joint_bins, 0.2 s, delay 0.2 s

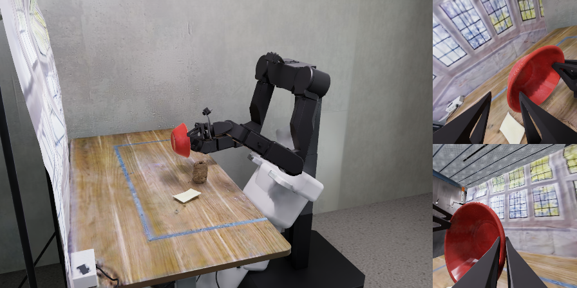R joints -17 0 14 -72 -6 11 -35, 540 -61 209, 77 31 55, 41 -91 -5, 9. L joints 21 -11 -17 105 -2 -18 -40, 527 86 258, 90 -37 -22, -43 -78 -46, 48. Camera 996 1682 824, -33 -88 -34, -94 35 0

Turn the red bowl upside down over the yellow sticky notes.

128 128 128 128 128 128 128 0 130 129 127 123 127 128 130 120
